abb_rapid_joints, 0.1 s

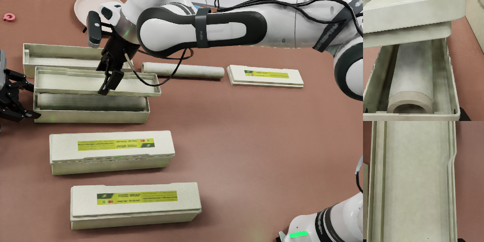R joints 24 44 29 -85 -1 132 -43, 457 59 133, -17 29 -94, 98 0 -17, 80. L joints 53 71 -60 -139 -5 174 108, 448 219 33, 1 -86 -50, -100 -2 0, 81. Camera -113 183 892, 48 -36 -80, -17 -93 32
T_ROB_R: MoveAbsJ [24.2,44.4,28.9,-85.4,-0.6,131.8,-43.4], vmax, fine, tool0;
T_ROB_R: g_MoveTo 79.6;
T_ROB_L: MoveAbsJ [53.4,71.4,-59.7,-138.8,-5.2,174.1,108.2], vmax, fine, tool0;
T_ROB_L: g_MoveTo 80.6;

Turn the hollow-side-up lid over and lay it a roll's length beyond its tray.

T_ROB_R: MoveAbsJ [24.3,44.6,28.9,-85.1,-0.7,131.9,-43.7], vmax, fine, tool0;
T_ROB_R: g_MoveTo 39.9;
T_ROB_L: g_MoveTo 40.1;
